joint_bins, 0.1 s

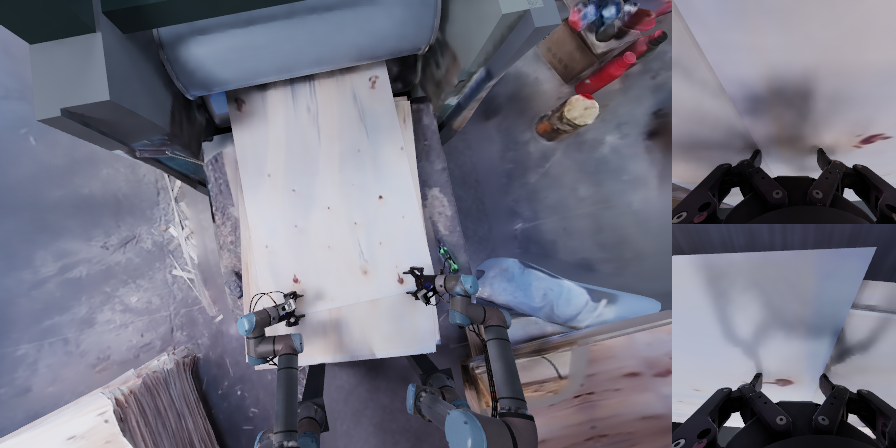R joints 66 -73 109 -111 -53 -117, 560 -258 114, 7 65 -76, -100 5 -5, 88. L joints 84 -68 107 -130 -130 93, 560 239 114, -4 -64 -77, 99 -13 5, 88. Camera 778 36 1390, 10 -2 -99, -21 -98 0

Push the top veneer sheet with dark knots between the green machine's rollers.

128 129 126 128 128 128 255 128 129 127 127 128 127 255
